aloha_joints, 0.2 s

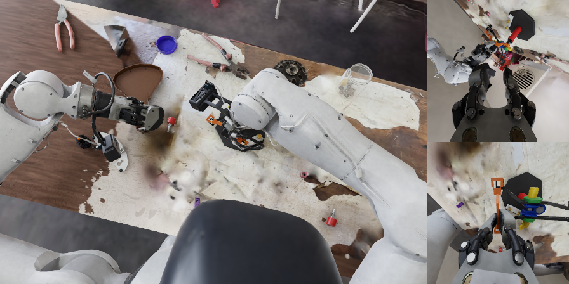R joints 39 -80 -19 -79 32 -1 72, 431 45 191, 9 24 -97, 90 -43 -2, 3. L joints -29 -6 9 -105 130 16 63, 394 223 278, 22 -84 -49, 59 52 -62, 28. Camera 159 27 868, 31 7 -95, 22 -98 0
[-0.503, -0.098, 0.159, -1.839, 2.272, 0.282, 1.095, 0.23, 0.679, -1.393, -0.334, -1.379, 0.561, -0.026, 1.250, 0.03]

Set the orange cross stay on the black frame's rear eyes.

[-0.503, -0.098, 0.159, -1.839, 2.272, 0.282, 1.095, 0.24, 0.677, -1.396, -0.338, -1.376, 0.557, -0.029, 1.246, 0.00]
